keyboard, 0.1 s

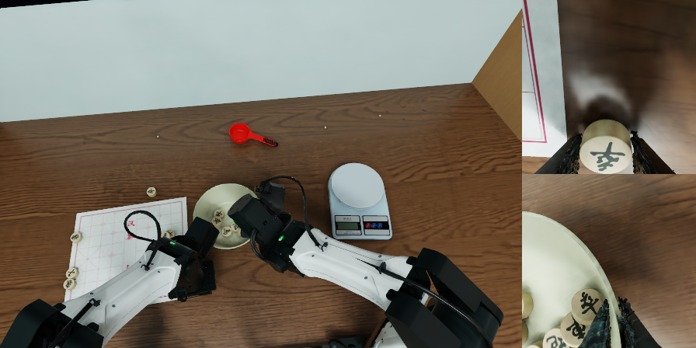R -17 712 298, -15 74 65, 97 24 -4, 8. L -170 794 142, -1 100 -1, 98 1 20, 25. Camera 813, -2 87 50, 100 2 0

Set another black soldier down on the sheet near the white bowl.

R> x8 L> x2
